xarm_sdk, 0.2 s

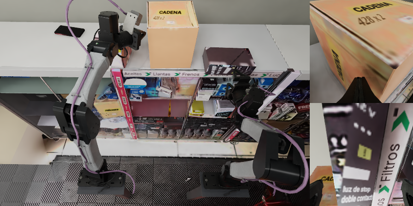R 419 -323 27, 100 8 -5, -5 -3 -100, 88. L 517 98 194, 73 -62 -29, -63 -77 6, 0. Camera -116 37 643, 54 1 -84, 2 -100 0
right.set_servo_cartesian([419.1, -323.0, 27.3, -92.8, -1.7, -85.5])
right.set_gripper_position(839)
left.set_servo_cartesian([516.7, 98.4, 193.8, 168.9, -73.1, -28.8])
left.set_gripper_position(0)

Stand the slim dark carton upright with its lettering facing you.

right.set_servo_cartesian([423.8, -336.9, 32.9, -90.2, 0.1, -91.4])
right.set_gripper_position(844)
left.set_servo_cartesian([536.5, 116.8, 192.8, 171.6, -72.7, -29.3])
